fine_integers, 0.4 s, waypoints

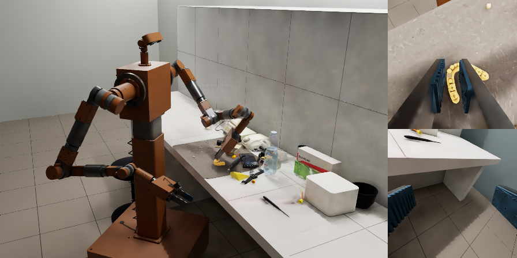R 380 -398 45, 93 -2 -37, 9 -95 29, 88. L 379 72 52, -55 -11 -83, -22 98 1, 15. Camera 851 -1619 849, -32 88 -34, 94 34 0
38037,-39848,4460,24256,3592,16436,8800,37893,7218,5245,2806,-25299,698,1510

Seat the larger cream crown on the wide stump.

37941,-39648,4359,24260,3590,16430,8800,37995,7140,7124,2790,-25304,732,1610
